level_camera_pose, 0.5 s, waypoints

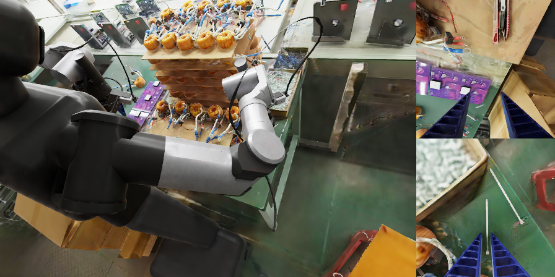R -19 727 461, 13 99 9, 50 1 -87, 16. L -566 562 520, -7 100 -6, -6 -7 -100, 51. Camera 746, -28 81 52, 94 33 0
R495682365513599509550501413016 L359640380493600494494493400051

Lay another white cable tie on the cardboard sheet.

R495684365513599508550501413016 L359640380493600494494493400052
